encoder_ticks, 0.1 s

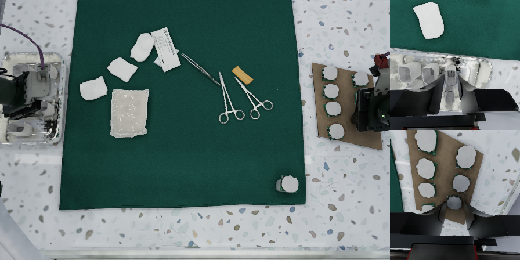R joints -17 110 66 -20 -13 -24, 396 -402 21, 49 7 -87, 15 -99 0, 46. L joints 21 135 113 -78 29 106, 420 409 42, 5 -50 -87, -99 -13 1, 33. Camera 160 8 843, 24 2 -97, 0 -100 -2
1852,3296,2797,1825,1905,1779,46,2281,3588,3336,1165,2378,3254,33

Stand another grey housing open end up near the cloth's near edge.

1852,3296,2797,1825,1905,1779,24,2281,3585,3340,1160,2378,3253,15
